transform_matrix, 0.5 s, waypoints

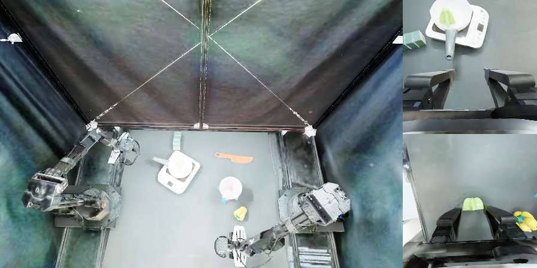R -157 -137 26, 3 34 -94, 100 -3 2, 47. L 197 299 140, -19 -60 -77, -96 29 1, 44. Camera -203 10 1237, 44 -1 -90, 2 -100 2
right matrix: 0.022 0.999 0.028 -0.157 0.940 -0.031 0.340 -0.137 0.341 0.019 -0.940 0.026; gripper: 0.047
left matrix: -0.214 -0.958 -0.193 0.197 -0.743 0.287 -0.604 0.299 0.634 0.014 -0.773 0.140; gripper: 0.044

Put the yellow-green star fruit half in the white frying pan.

right matrix: 0.021 0.999 0.028 -0.131 0.941 -0.029 0.336 -0.119 0.337 0.019 -0.941 0.095; gripper: 0.001
left matrix: -0.213 -0.960 -0.182 0.197 -0.746 0.280 -0.604 0.299 0.630 0.007 -0.776 0.140; gripper: 0.045
